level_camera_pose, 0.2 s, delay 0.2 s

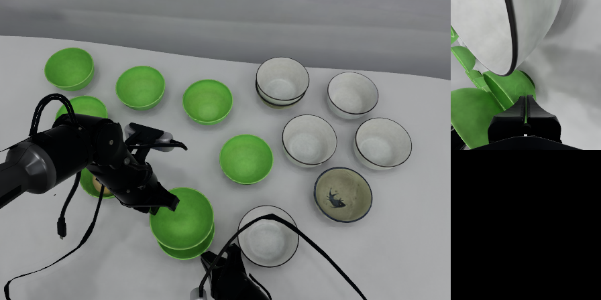R -28 701 90, -54 56 63, -6 72 -69, 0. L -125 626 172, 19 97 -11, -90 22 38, 3. Camera 751, 0 91 41, 100 0 0
R493675273446556563494572431000 L469656293519597489410522538003

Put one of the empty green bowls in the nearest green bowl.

R493676273447558562494571429000 L469656292520597490411523539000
